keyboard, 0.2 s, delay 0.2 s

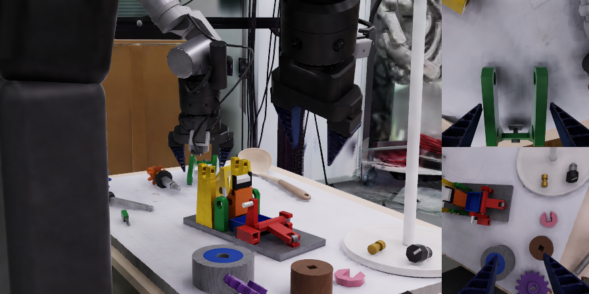R 124 181 843, 9 84 53, 76 28 -58, 56. L -43 351 1428, 1 97 26, -100 0 5, 81. Camera 385, 0 21 98, 100 0 0

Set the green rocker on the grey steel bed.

-
